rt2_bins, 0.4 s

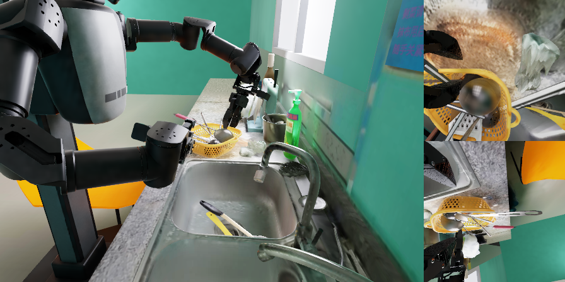R 310 26 284, -2 94 -35, 25 34 91, 92. L 442 298 235, -33 -30 -89, -48 -76 43, 39. Camera 469 -787 625, -9 92 -38, 100 9 0

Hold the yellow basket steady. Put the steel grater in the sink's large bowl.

0 127 182 108 128 128 128 0 128 128 128 128 127 128 144
